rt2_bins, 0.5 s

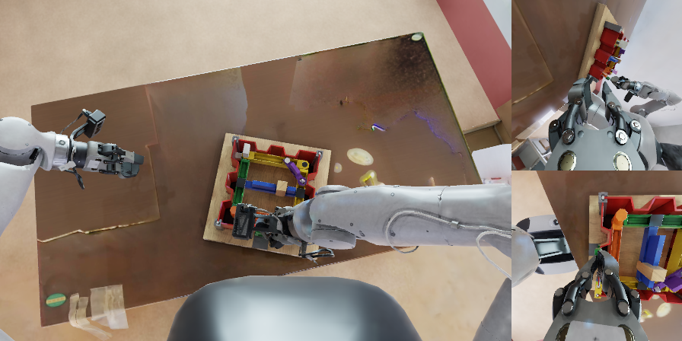R 303 2 135, 0 50 -86, 99 -10 -6, 0. L 444 303 171, 7 -83 -56, 29 -52 81, 15. Camera 190 16 1005, 28 1 -96, 4 -100 0

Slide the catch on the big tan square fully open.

0 128 128 141 128 128 128 255 128 128 128 128 128 128 222
